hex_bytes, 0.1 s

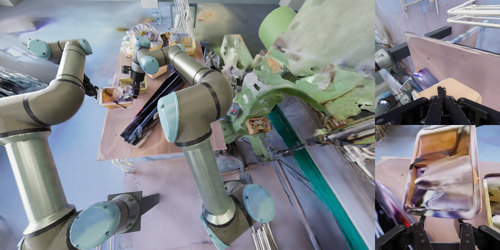R -307 632 532, -36 89 -27, -29 17 94, 50. L -519 637 489, 59 59 -55, 2 67 74, 0. Camera 772, 4 89 45, 100 -5 0

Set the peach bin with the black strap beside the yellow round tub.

7CC8198688008008006F0835853846800800800FFF
